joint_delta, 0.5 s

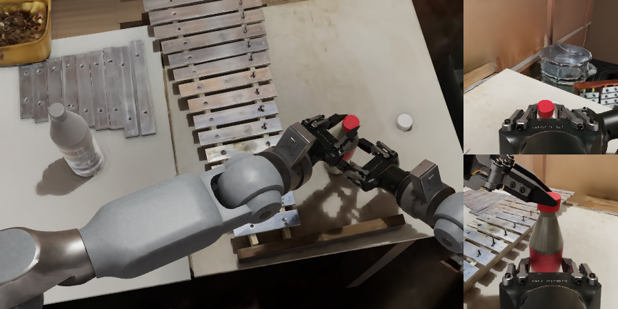R joints -26 22 -46 99 65 -3 4, 555 -238 91, 75 43 -51, 50 -86 1, 52. L joints -3 -70 63 -89 -81 19 -17, 557 -234 205, 48 -73 -48, -83 -55 0, 29. Camera 154 48 1153, 37 -6 -93, -16 -99 0

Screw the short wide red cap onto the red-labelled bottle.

R557536508334404538168459 L450501547610572472780471
